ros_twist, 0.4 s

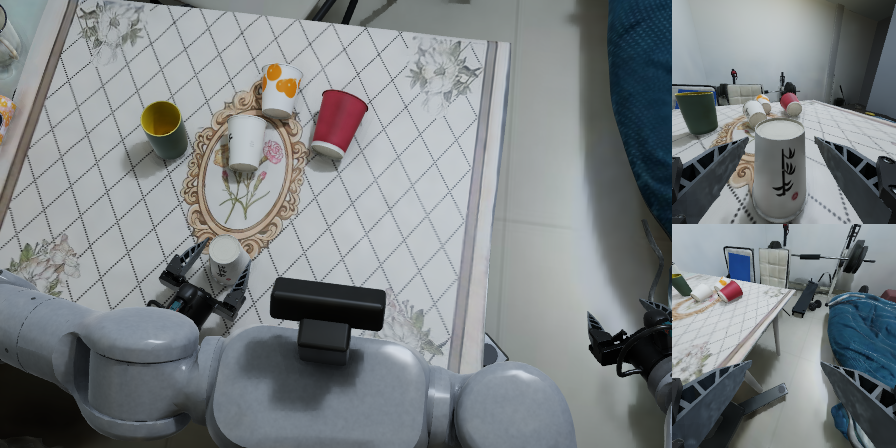R 240 -408 181, 74 28 -61, 36 -93 0, 82. L 289 208 62, 93 -35 -10, -35 -94 1, 81. Camera -161 -37 1388, 37 5 -93, 13 -99 0

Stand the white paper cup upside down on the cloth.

right_twist: {linear: {x: 0.000, y: 0.000, z: 0.000}, angular: {x: 0.00, y: 0.00, z: 0.00}}
right_gripper: {position: 0.082}
left_twist: {linear: {x: -0.096, y: 0.038, z: 0.111}, angular: {x: 0.00, y: 0.00, z: 0.01}}
left_gripper: {position: 0.083}
